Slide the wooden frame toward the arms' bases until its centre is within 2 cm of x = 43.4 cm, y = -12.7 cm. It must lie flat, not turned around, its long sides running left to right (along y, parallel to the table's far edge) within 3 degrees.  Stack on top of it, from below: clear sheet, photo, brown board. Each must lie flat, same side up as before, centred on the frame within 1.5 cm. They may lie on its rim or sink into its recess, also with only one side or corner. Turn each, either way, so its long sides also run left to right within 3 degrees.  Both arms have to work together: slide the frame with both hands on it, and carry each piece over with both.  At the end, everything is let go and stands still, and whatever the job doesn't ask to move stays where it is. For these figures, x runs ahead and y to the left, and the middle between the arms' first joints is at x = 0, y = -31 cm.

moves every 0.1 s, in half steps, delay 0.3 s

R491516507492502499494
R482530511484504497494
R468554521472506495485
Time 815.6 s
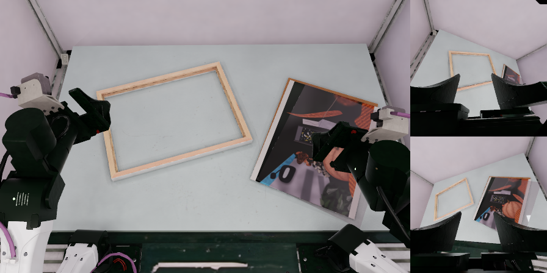C559 R567656344490529595594534500082 L436644357504523597591460506083

R459570526466508494488
R468560523470510497492
R468558521470514499488
R468556521471514501488
R468546519475514502491
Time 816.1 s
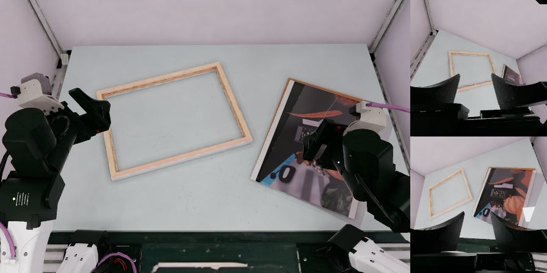C559 R561667348492546589596529494066 L436644357504523597591460506083

R466546523474514500488
R460542524473512502488
R462530522477510504492
R456534521477510506488
R454538521473510506488
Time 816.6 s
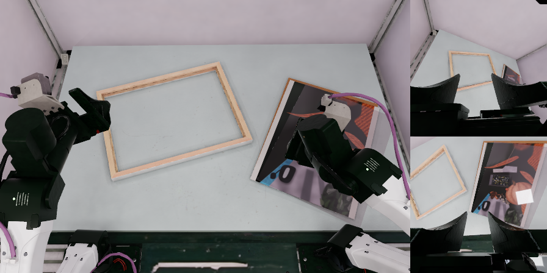C559 R556680352501564577596521482048 L436644357504523597591460506083

R456534521475510504491
R454542523471510503488
R454546521471510503489
R460536520475510504492
R456542521471510503488
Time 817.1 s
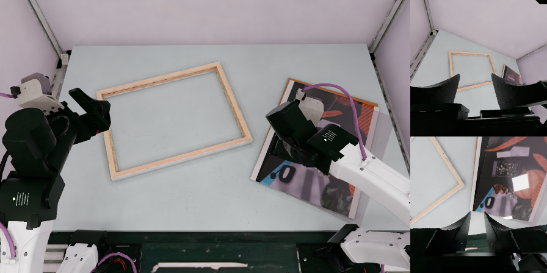C559 R548692356506578563595514473031 L436644357504523597591460506083

R456546521469510503488
R458538521471510501491
R463546516473508502488
R472542510476508500488
R474536510480508501495
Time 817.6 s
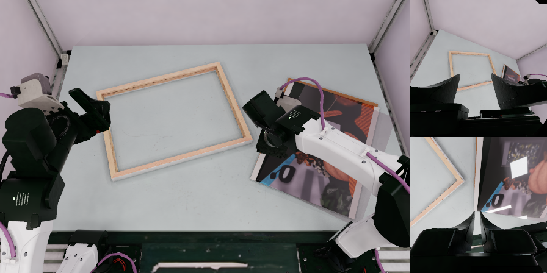C559 R540704361510588545594506467012 L436644357504523597591460506083

R476530510484508501500
R481520507488506502500
R487514504491506503500
R493510503496504501500
R495508503
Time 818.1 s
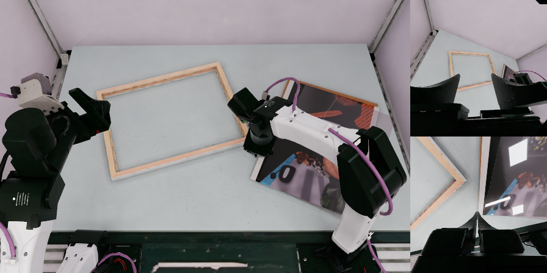C559 R534715363513594530593499463000 L436644357504523597591460506083

R493508505
R493512505498504502500
R495516503
R498516502
R498508502
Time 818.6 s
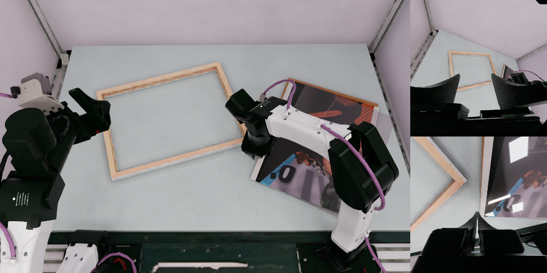C559 R533718364513595528593499463000 L436644357504523597591460506083

hold
hold
R503502496
R503502496
R503502496
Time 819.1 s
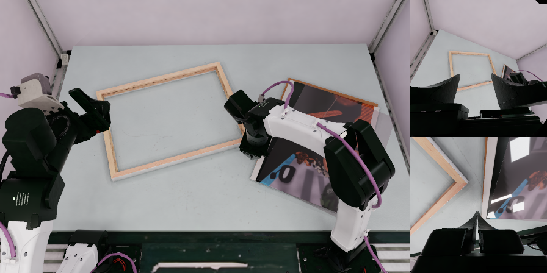C559 R532720364512595528593499462000 L436644357504523597591460506083

R503502496
R505502497
R505500497
R505500497
R503500496
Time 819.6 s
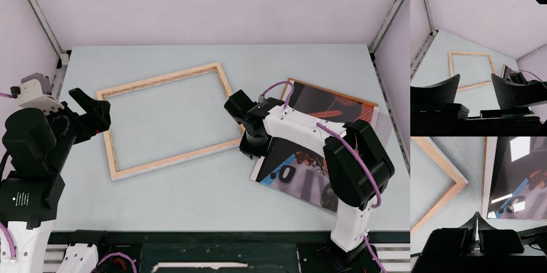C559 R532720364512595528592499461000 L436644357504523597591460506083

hold
R500512498 L498508500498500502500
R500524500 L498516502494500501500
R500536500 L495532503488500502500
R497542504 L491548505481498505500
R493534507 L491560507477498506495
R490524513 L491566507475500506495
R490512513506500503500 L489564504474500508494
R492506513506500503500 L487562504476500508500
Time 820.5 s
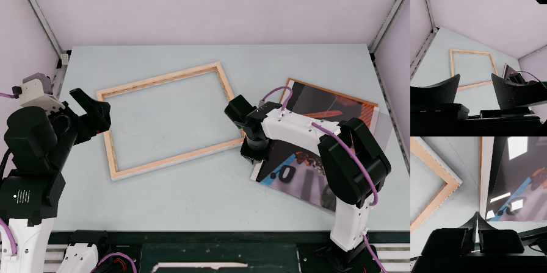C559 R534726362515596525592496461000 L435648358503529596591461509082

R501502506 L489560502476502508500
R512502502 L490562500476502510500
R522500487504494503500 L490562500476502510500
R528494478506488503500 L492562501476502510500
R537494470504482501500 L490562500476502508494
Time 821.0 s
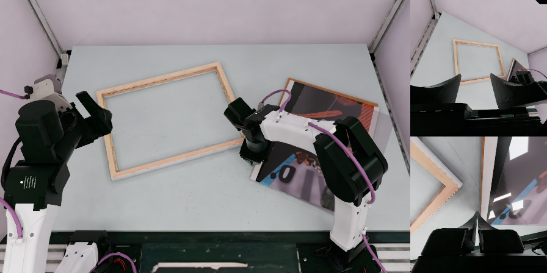C559 R534728362514596525592496461000 L433658359501543590592465516077

R543494462500478498500 L488560500476502508494
R547494461499476496500 L486558500476502508494
R547494459499474494500 L486558500476500510500
R549494459501472494500 L488558500476502510500
R549494459501472494500 L488558498476502510500
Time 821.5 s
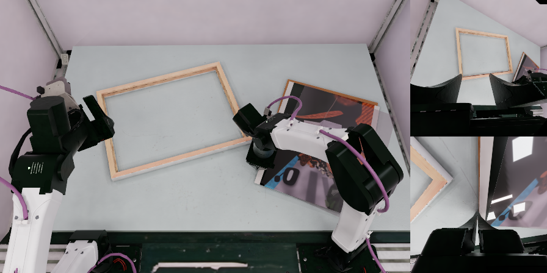C559 R538728358509596528594502465000 L432669360500556583593470520071

R544494469501476494500 L486558498476502510500
R538494476501478494500 L484556497478500511500
R526494488501482496500 L482556497478500511494
R519494493501486496500 L482554497478498511494
R511478498503490496500 L482554497478498511494
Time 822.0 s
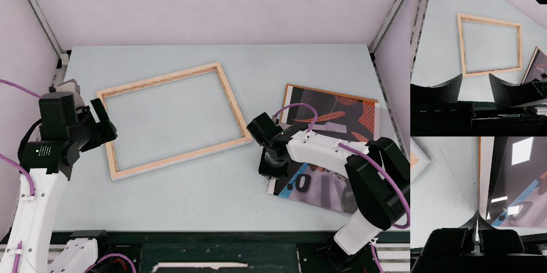C559 R545728352506596528597501475000 L431679362499567574594476523070

R506464499503492494500 L480556497476498510500
R506434499503494494500 L481552495478498511500
R504406503505494497500 L483548495478500511500
R503404509507494497500 L483538493482500509500
R493426529510488500514 L483540493482500509500
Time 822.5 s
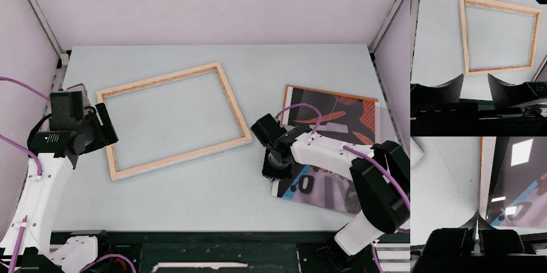C559 R547727350506596526598500479000 L430689363497577564595482526063

R487454542509482497508 L481544493480500511500
R477472565509476497516 L481548495480500511494
R466478586511470498508 L481548495480500511494
R463482589510468500507 L483540495482500509500
R458478594512466502513 L483538495484498510500
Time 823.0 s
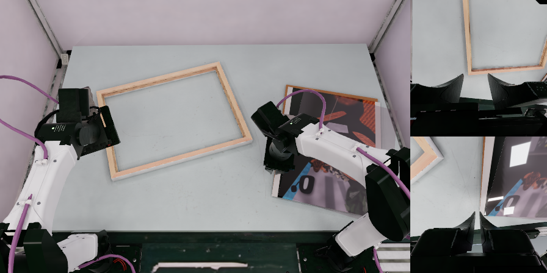C559 R545716352505596528598500482009 L429696363495583556595487528062

R452474597513464504512 L482540497486498510500
R452472597515464505509 L484540497489500508500
R450472597515464505513 L484542499489500508500
R450472597515462505512 L486544502491500507500
R452470595515464505509 L486540502493500507500
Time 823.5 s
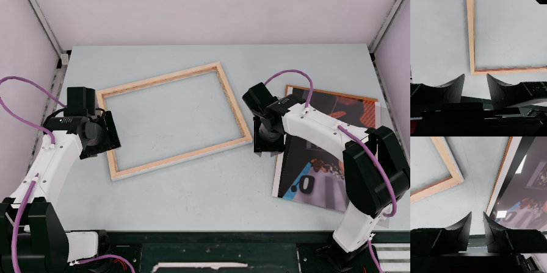C559 R540715366503596529600498497028 L427704363492589546595493529058

R455482588513466504512 L486540502495500507500
R461490577512468504512 L486534502497500508500
R465498567512472504508 L485530504497500508500
R468498560512476504500 L488526502497500508500
R471492554513480506500 L488520502499502506500
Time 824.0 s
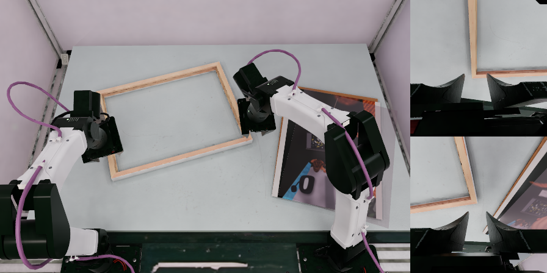C559 R532714383496594533599499515050 L427712362491591539595497530058

R474490548513484506500 L488518500
R477492543513486506500 L488514498
R477494539513488506500 L490514498
R478496537513490506500 L490514498497500506500
R478496537513490506500 L490514498
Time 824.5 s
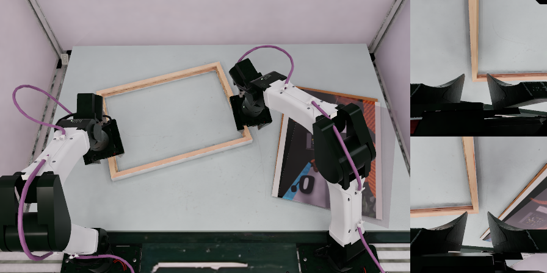C559 R530718388494594532597498523050 L426716363490592539595498530058

R478496537513490506500 L490514496497500506500
R480496535513492506500 L490510496
R481490531513492506500 L490506496
R481486529513494506500 L490506496
R483484528511494506500 L490504496
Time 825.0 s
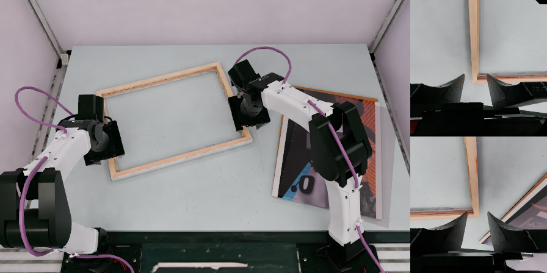C559 R530721389493594532597498526050 L426718363490592538595498530058

R484486526511494506500 L490504496
R486486524509494506500 L491504494
R486486522509494506500 L493504495
R489486518507496505500 L494502497
R492490513506498503500 L496500499
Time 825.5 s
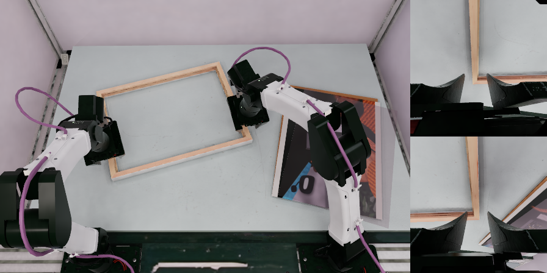C559 R529721391492594534596499527050 L426718363489592538595499530058

R497494508
hold
hold
hold
hold
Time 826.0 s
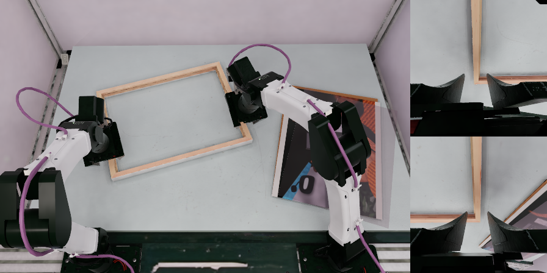C559 R527719393489592538596500529050 L425719363488592537596501529058

R500512498 L500510500500500500494
R500522498 L500522500500500500494
R500534498 L500532500500500500494
R503542494 L500536500
R506544491 L499528504
R508542487 L501520506
R506532489496500497490 L501510508502500498490
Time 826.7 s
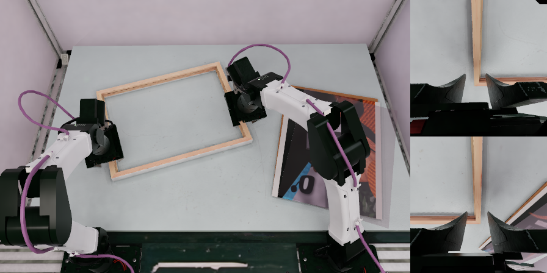C559 R526720395488591539596500529050 L425723362488592536596501529051

R506524489496500497490 L501506506502500498490
R506520487496500497492 L501502504502500498493
R508520487
R509520485
R509520485494500497500
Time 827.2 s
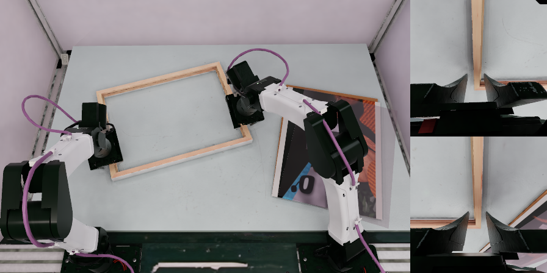C559 R526723395488591539596500529041 L425725362488592537595501530042

R509516485494500497460 L502500498500500500460
R506510491496500499460 L502500498500500500460
R503504494498500500473 L502500500500500500473
R503502496498500500485 L500500498500500500485
R503502496498500500485 L500500498500500500485
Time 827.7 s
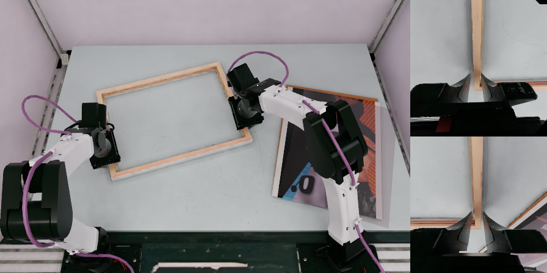C559 R527725393489592538596500529015 L425725363488592538596500529016

R503502496498500500485 L500500498500500500485
R503502496
R503502496
R503484496 L500486498
R503466496 L500474498
R498466488500504498490 L492478501498502500490
R493466481500508498490 L485480506500506500490
R485466465500514500490 L469484513500512500490
R479466452500520498490 L456484521500518500490
R477466440500526498490 L451484528500524500490
R477466440502528498490 L449484536502526500490
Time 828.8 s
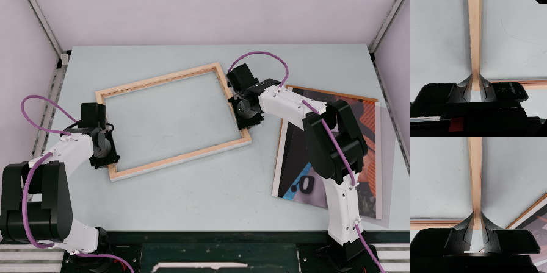C559 R526725392489592537596500528016 L424725362489592537596500528016

R477464440502530498490 L453482541504528501490
R477466442502530498490 L456482544504528501490
R485466457504524499490 L467482539506522501490
R488466462504524499490 L473484540506520501490
R489466466504522499490 L477482539506518499490
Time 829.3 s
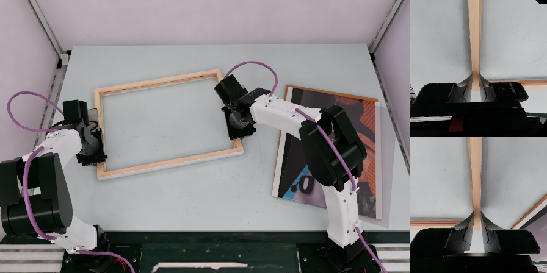C559 R521725383493593537598500518016 L416725364493593536598500518016

R487464467504522499490 L475482541506518499490
R489466470504520499490 L477482539508518499490
R495466479506516499490 L485482532508514501490
R499470484506514499490 L489484531508512501490
R500474486506514499490 L491484531508512499490
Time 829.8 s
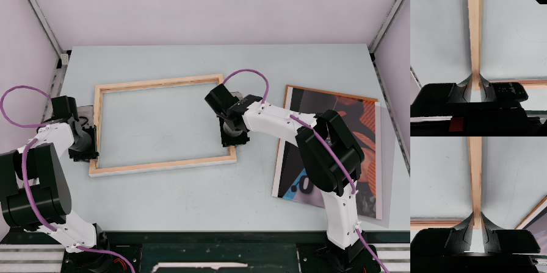C559 R516725376497593537600500509016 L410725367497593536600500509016

R498476486506514499490 L489482533508512499490
R496480485507514497490 L486482534508512499490
R496484485507514497490 L486482534508512499490
R500482490507514497490 L491484531506510499490
R503482492505512497490 L493484527506508499490
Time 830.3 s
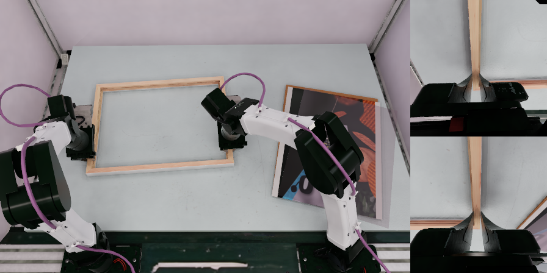C559 R515726374498593537600500506016 L409725367498593536600500506016

R505482493505510497490 L496484526506508499490
R505482495505510497490 L496484526506508499490
R505482495505510497490 L496484526506508499490
R505482495505510497490 L496484522506506499490
R507482497505508497490 L499486516506504499490
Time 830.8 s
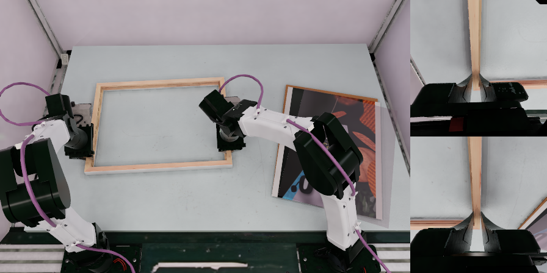C559 R514726373498593537600500504016 L408725369498593536600500504016

R508482501505506497490 L502488512506502499490
R509484506505504497490 L504490511
R509486508507502497490 L502490511
R508488511507502497490 L502492511
R506490513507500497490 L500492510
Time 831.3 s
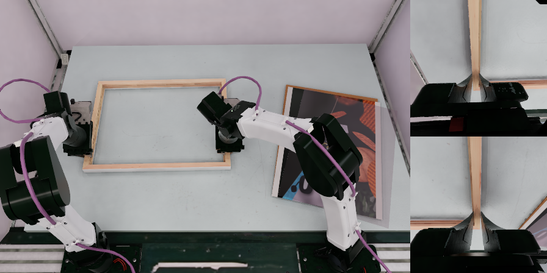C559 R514725371500593536600500501016 L407724370499593537600500501016

R506492513506500499490 L501492508
R504494511 L499492508
R503496509 L499494508
R503498509 L497494506
R501500506 L497496504
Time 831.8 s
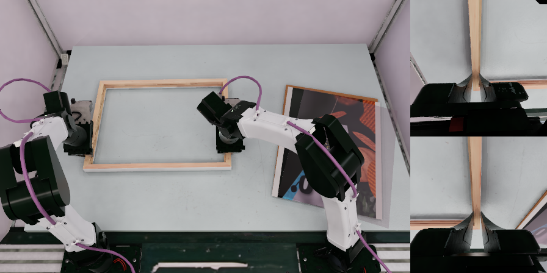C559 R514724371500593537600499500016 L408724371500593538600499500016

R501500506 L498496502
R499500504 L498496500
L496496499
L496498499
hold
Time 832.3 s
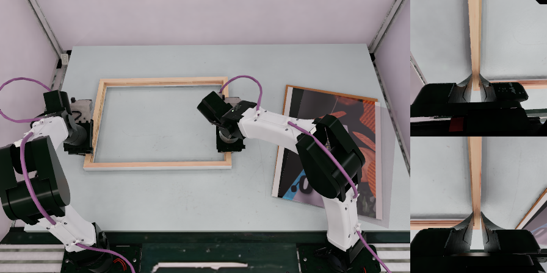C559 R514723372501592539600499500016 L408724372500592539600499500016

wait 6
R500508498498500500514 L500506498500500500514
R500514498 L500512498
R500512498498500500525 L500510498500500500525
R489510492493498503514 L504514490494502499514
R484492489493496507513 L507502481490504496513
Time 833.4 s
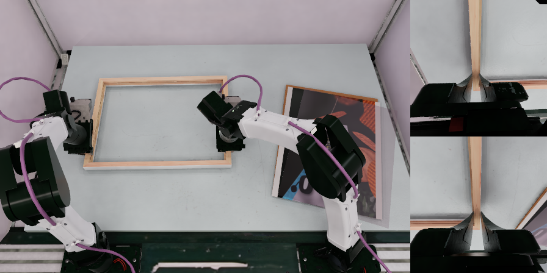C559 R516723373503591541600497499027 L407722373499591541600501502027

R478474484490496509505 L508486477488504496505
R474446486490496511500 L508460477488504496500
R472418487492496511500 L511442471487504496500
R490424486492496513500 L542456464480508489500
R509444481492496513500 L572480455471512481500
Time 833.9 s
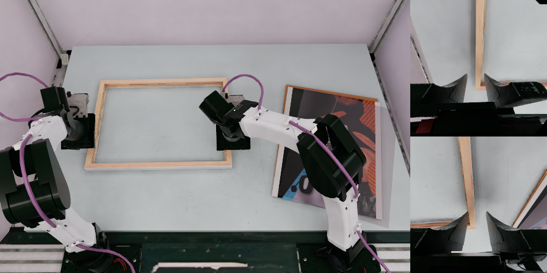C559 R518722374507591541600493498044 L406717376497589546600502503044

R530470477488496512500 L598504449466514474500
R516492474486494510500 L588522447465514476500
R515502470484494512495 L591520452468514474500
R511504469484492514495 L593512454468514472500
R519502469485492516500 L608504461468516470500
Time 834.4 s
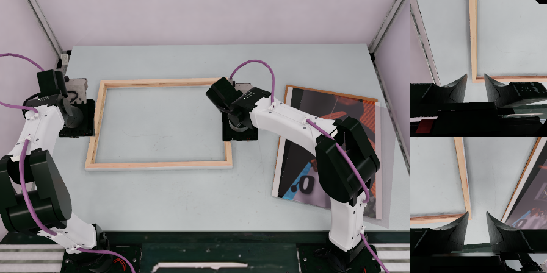C559 R524711375507590543600494496044 L412706377500589546600499501044

R504496474487492518500 L587510462472514475500
R503492480489492518500 L588516458468514474500
R499494480487490520500 L589520454466514474500
R508500473485490520500 L604514456464516470500
R496500475487490520500 L586520459468514474500
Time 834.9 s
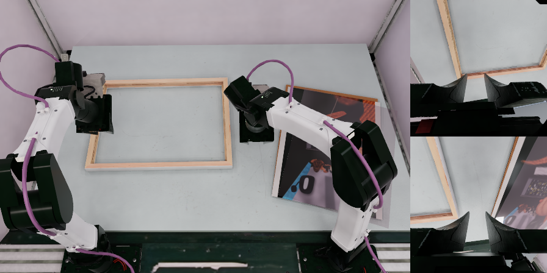C559 R536710374511591541599491494040 L427701377513590542599488496044

R502500478487492520494 L586524457466514474500
R502500478487490520494 L588528456463514476500
R510502475487490520500 L606526459464518472500
R497502479489490520500 L586528459467516476500
R497500481489490520500 L584530459467514476500
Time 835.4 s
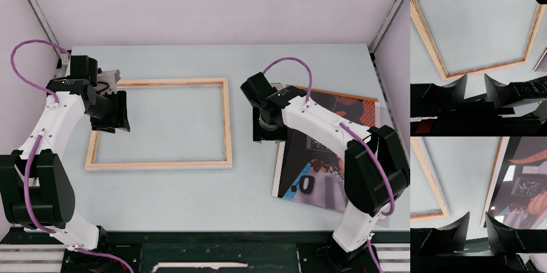C559 R544709372511592538599491494035 L441698376526590536597476491044

R499502482489490520500 L586532459465514476500
R508504479487490520500 L601532462464516474500
R499504482489490520500 L583532461467516478500
R499502484489490520494 L581532461467514478500
R499506482489490520494 L585528463469514477500
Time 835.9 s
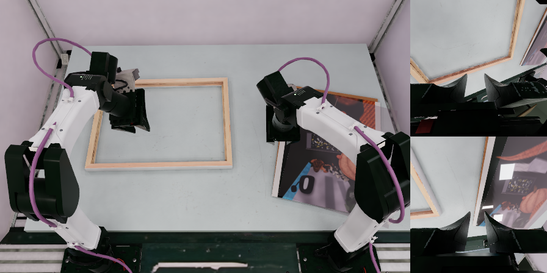C559 R552708370511593536599490494035 L455698376537588530593465487044

R509508479487490520495 L601528468470518475500
R499508482489490520500 L582530469471516479500
R499506484490490523500 L582528471473516479500
R499506484490488523500 L584526471473514477500
R507506483488488522500 L600526472472518475500
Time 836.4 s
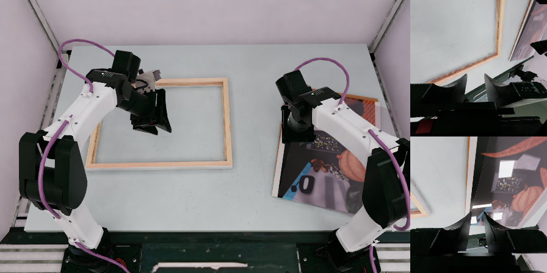C559 R564708369512593533599490492029 L472698374550585519587453484044

R496504489490490523500 L580528471473516479500
R496506489490490523494 L579528473473516479500
R498508486490488523494 L582526471473514477500
R507508485490488523495 L598524473474518475500
R496506487492490523500 L580528471475516480500
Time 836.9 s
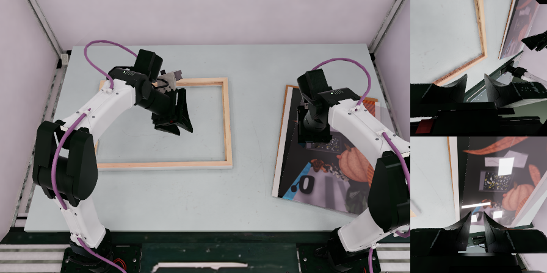C559 R572708368512594531599490491028 L485698374559580513581443483044

R495506491494488523500 L580528471473516479500
R495510491492488523500 L580526471473516479500
R508512491492488523500 L596526473474518475500
R497510493494490523500 L578528470475518482500
R495510493494490523494 L576528468475518482500
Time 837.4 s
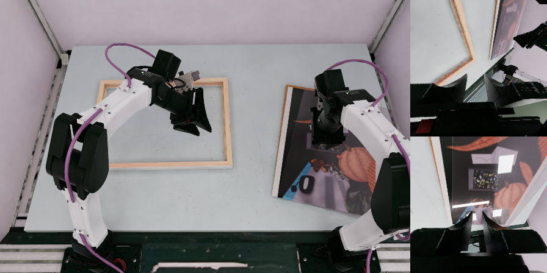C559 R580708366512595529599490492023 L499698374568573506573434482044

R497510493496488524494 L578526470473518479500
R505510495496488524500 L592526472474518475500
R496510497496490524500 L574530470475518482500
R494510501496490524500 L574532468475518482500
R496510501496488524500 L578528470475518482500
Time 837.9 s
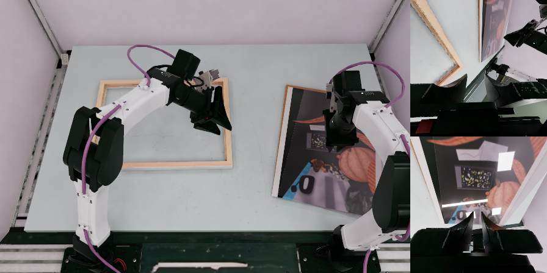C559 R589709364512596525599490491018 L514697375576565498563425482044

R508512501496490524500 L591528474475520478500
R497512504498490524500 L572532469476518484500
R497514508498490524494 L570536467474520484500
R498516510498488524494 L572534469475520482500
R506518511498490524495 L587530474475520478500
